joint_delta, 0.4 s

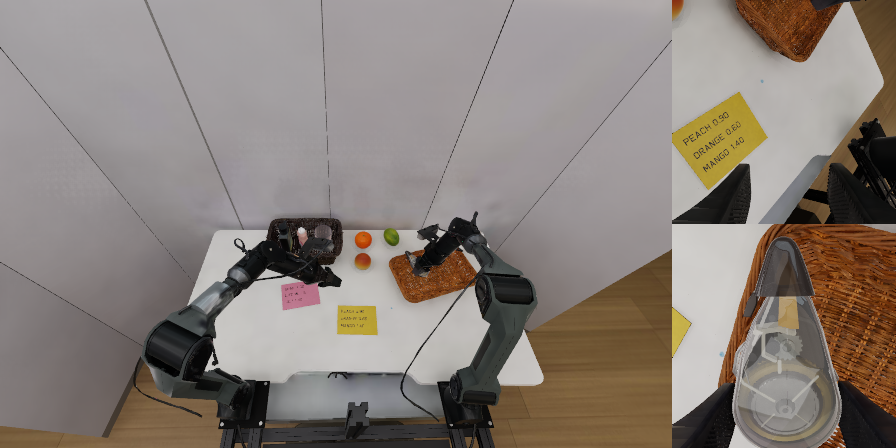R joints -4 109 -81 18 67 -44, 372 -261 141, -1 32 -95, 57 -78 -27, 55. L joints -22 87 -62 -51 58 29, 257 44 265, 5 -73 -68, -49 -61 61, 43. Camera -123 22 972, 64 1 -77, 1 -100 -1

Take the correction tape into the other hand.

R502477518540515582460 L463626446420488546499
